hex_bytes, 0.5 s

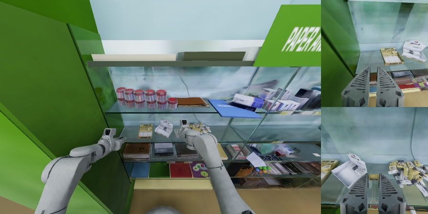R 154 564 573, -2 61 80, 100 -1 4, 40. L -277 540 467, 8 59 80, 100 0 -10, 25. Base. Camera 638, 0 50 87, 100 0 0

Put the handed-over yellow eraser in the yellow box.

7C37AF7867E77F9807C3480D82C80B7DF8107EDCB8800800800
